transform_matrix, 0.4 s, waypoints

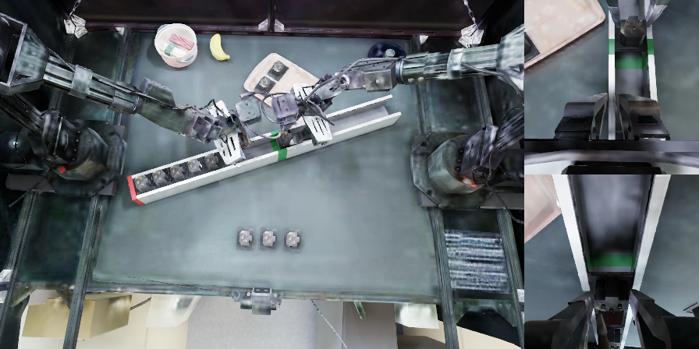R 61 -53 81, -18 46 -87, -93 -36 0, 31. L 51 49 59, 20 -53 -82, -94 -35 0, 8. Camera -270 -1 813, 30 2 -96, 4 -100 -1
right matrix: 0.312 -0.934 -0.175 0.061 -0.813 -0.358 0.459 -0.053 -0.491 -0.001 -0.871 0.081; gripper: 0.031
left matrix: 0.291 -0.936 0.201 0.051 -0.771 -0.353 -0.529 0.049 0.566 -0.001 -0.824 0.059; gripper: 0.008

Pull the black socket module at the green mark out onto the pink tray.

right matrix: 0.312 -0.934 -0.175 0.110 -0.813 -0.358 0.459 -0.191 -0.491 -0.001 -0.871 0.081; gripper: 0.024
left matrix: 0.291 -0.936 0.200 0.051 -0.771 -0.353 -0.530 0.048 0.566 0.000 -0.824 0.059; gripper: 0.000
